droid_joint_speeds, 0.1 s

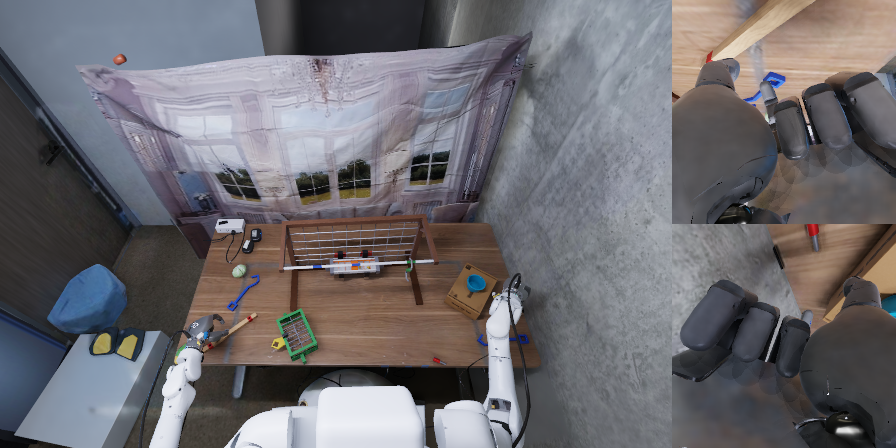R joints -59 -33 17 -102 -74 -25 51, 510 -602 137, 0 -16 -99, -58 81 -13, 46, tips -55 -141 232, -53 -200 234, -17 -147 130, 6 -146 128, 25 -145 122. L joints 100 54 -25 -97 13 -2 -3, 419 523 79, 17 -20 -96, 78 62 1, 29, tips -79 146 218, -79 184 219, -37 148 124, -17 150 124, 3 154 118. Camera -89 39 1346, 63 2 -77, 0 -100 -3

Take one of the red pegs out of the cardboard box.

[0.03, 0.22, 0.36, 0.16, 0.35, -0.07, -0.12, 0.58, 0.000, 0.000, 0.000, 0.004, 0.014, -0.001, 0.000, 0.000, 0.000, 0.000, 0.000, 0.000, 0.000, 0.000, 0.000, 0.00, 0.00, 0.00, 0.00, 0.00, 0.00, 0.00, 0.66, 0.000, 0.000, 0.000, 0.000, 0.000, 0.000, 0.000, 0.000, 0.000, 0.000, 0.000, 0.000, 0.000, 0.000, 0.000]
